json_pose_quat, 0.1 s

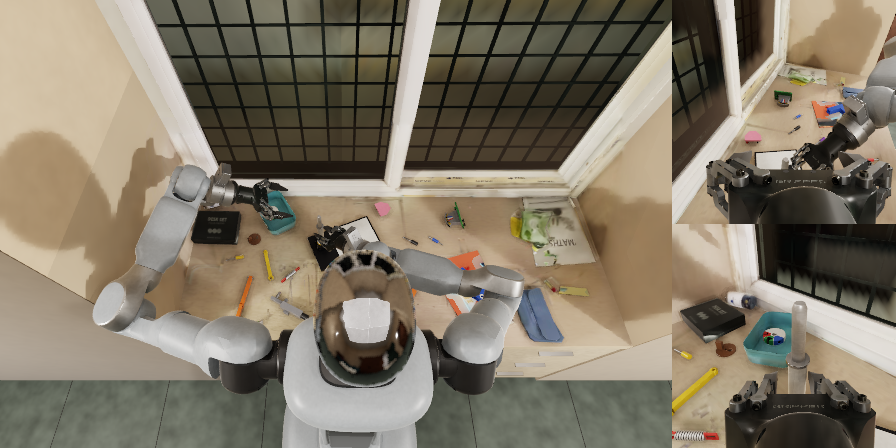R 509 111 136, 61 61 -49, 70 -71 -1, 36. L 490 185 344, 15 -85 -51, -97 -22 8, 102. Camera -151 26 1309, 50 2 -86, 0 -100 -2
{"right": {"position": [0.509, 0.111, 0.136], "rotation": [0.196, -0.801, -0.324, -0.463], "gripper": 0.036}, "left": {"position": [0.490, 0.185, 0.344], "rotation": [0.336, 0.691, -0.527, 0.364], "gripper": 0.102}}

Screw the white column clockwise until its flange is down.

{"right": {"position": [0.512, 0.107, 0.135], "rotation": [0.228, -0.773, -0.388, -0.447]}, "left": {"rotation": [0.336, 0.691, -0.527, 0.363]}}
